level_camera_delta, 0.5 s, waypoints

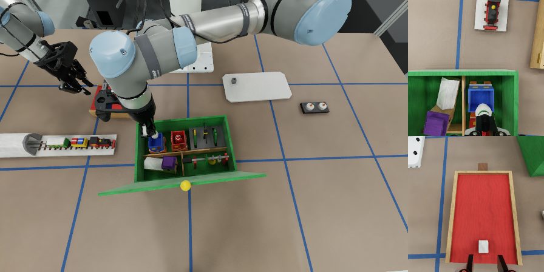R -436 598 473, 34 94 0, -1 0 -100, 37. L -148 542 270, 1 100 0, -11 0 99, 14. Camera 707, 4 91 42, 100 -5 0

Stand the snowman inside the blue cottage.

R500500500500500500501 L496505498500500500486
